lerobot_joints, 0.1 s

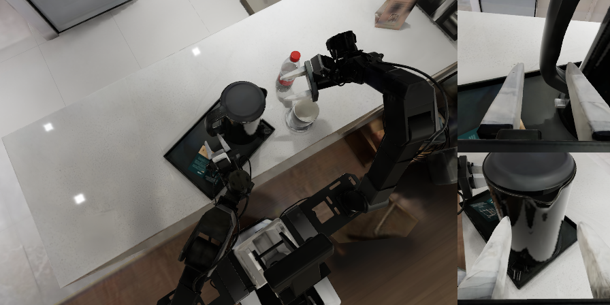R joints -14 115 -78 29 74 -66, 397 -271 256, 34 90 -26, 93 -36 -1, 59. L joints -58 138 -57 -74 52 -12, 390 -17 156, 99 -8 -13, -6 -99 11, 42. Camera 174 56 955, 20 -12 -97, -51 -86 0
{"right_j1.pos": -13.9, "right_j2.pos": 115.4, "right_j3.pos": -78.1, "right_j4.pos": 28.6, "right_j5.pos": 73.8, "right_j6.pos": -66.5, "right_grip.pos": 58, "left_j1.pos": -58.3, "left_j2.pos": 137.8, "left_j3.pos": -56.9, "left_j4.pos": -73.9, "left_j5.pos": 52.3, "left_j6.pos": -11.6, "left_grip.pos": 41}

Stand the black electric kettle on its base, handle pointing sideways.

{"right_j1.pos": -13.9, "right_j2.pos": 115.4, "right_j3.pos": -78.1, "right_j4.pos": 28.6, "right_j5.pos": 73.8, "right_j6.pos": -66.5, "right_grip.pos": 59, "left_j1.pos": -56.1, "left_j2.pos": 128.8, "left_j3.pos": -47.5, "left_j4.pos": -70.9, "left_j5.pos": 48.2, "left_j6.pos": -12.3, "left_grip.pos": 45}
